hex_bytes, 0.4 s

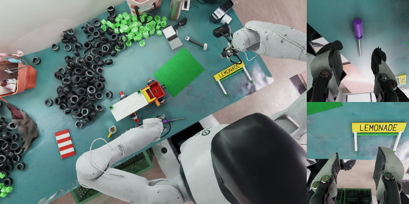R 376 1009 291, 0 100 0, 88 0 48, 50. L 44 1160 -75, 21 98 5, -11 -3 99, 39. Camera 1265, 0 100 4, 100 0 0

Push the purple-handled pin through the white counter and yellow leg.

80080080080080080095F7ED7E18A481E7E87A4AB6
